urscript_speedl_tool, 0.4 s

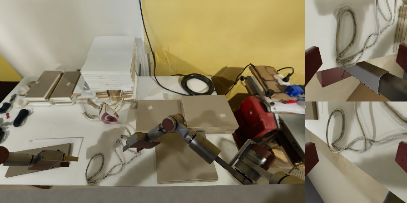R -126 779 314, -64 76 -7, 74 64 21, 83. L -438 780 248, 62 76 19, 76 -64 10, 83. Base. Head 0 50. Camera 934, -1 76 65, 100 1 0

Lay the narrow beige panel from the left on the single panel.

speedl(in_tool([0.000, 0.000, 0.000, 0.00, 0.00, 0.00]), a=5) # right
rq_move(0) # right
speedl(in_tool([0.000, 0.000, 0.000, 0.00, 0.00, 0.00]), a=5) # left
rq_move(0) # left
set_base([0.000, 0.049, 0.000])
set_head([0.00, 0.00])
